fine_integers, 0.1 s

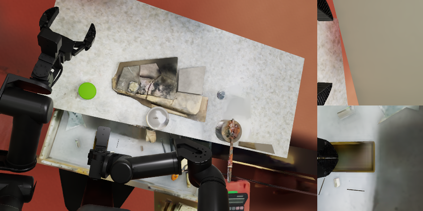R 114 53 -177, 0 -1 -100, 6 -100 1, 1. L 581 231 102, 95 -13 -29, -15 -99 -4, 105. Camera 297 73 860, 8 -22 -97, 22 -95 23
11433,5268,-17692,31292,996,42,87,58138,23097,10200,24631,-2158,18387,10520

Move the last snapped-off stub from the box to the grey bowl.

11407,5373,-17406,31321,1007,28,0,58138,23098,10200,24631,-2158,18387,10520
